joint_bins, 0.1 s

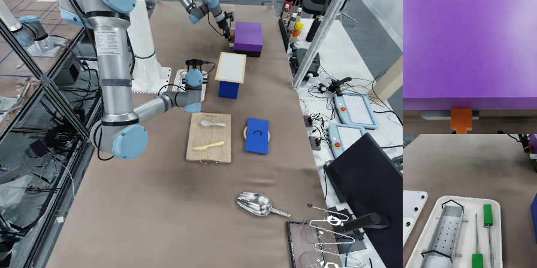R joints 34 -84 104 -20 127 -4, 323 -197 176, -7 70 -71, 100 9 -1, 45. L joints -42 -93 -91 -140 -92 -60, 545 477 57, 50 -2 -86, -5 -100 -1, 48. Camera 419 -1121 994, -3 57 -82, 100 7 1

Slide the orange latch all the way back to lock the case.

128 128 128 128 128 128 131 128 129 127 128 128 128 140
